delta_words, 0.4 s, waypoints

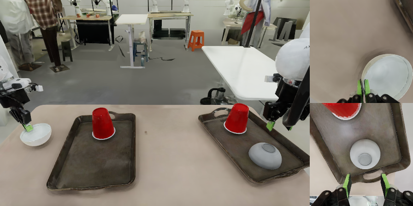R 431 418 498, 0 100 -1, 100 0 0, 61. L -532 521 607, 21 97 -12, 84 -24 -49, 4. Camera 576, 0 54 84, 100 -1 0

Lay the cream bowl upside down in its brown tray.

R left 78 up 35 away 7 tipleft 19 close 1 L right 41 up 58 near 3 tipright 8 close 4
